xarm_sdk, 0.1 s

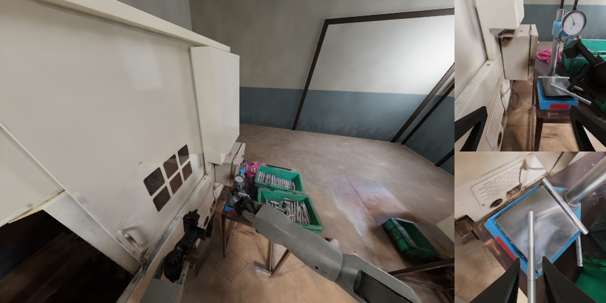R 623 -13 110, 62 15 -77, 50 -83 24, 25. L 496 170 218, 93 -33 -17, -33 -94 0, 90. Base. Head 0 33. Camera 153 60 808, 83 0 -55, 0 -100 0
right.set_servo_cartesian([623.0, -12.9, 109.7, 162.8, -36.5, 41.4])
right.set_gripper_position(233)
left.set_servo_cartesian([495.7, 169.8, 218.0, -179.1, -80.1, -20.2])
left.set_gripper_position(846)
base.move(0.0, 0.0, 0.0)
head.move(0.0, 33.3)

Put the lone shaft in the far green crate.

right.set_servo_cartesian([629.8, -13.9, 96.8, 163.1, -35.4, 41.1])
right.set_gripper_position(237)
left.set_servo_cartesian([495.7, 169.8, 218.0, -179.0, -80.0, -20.3])
left.set_gripper_position(844)
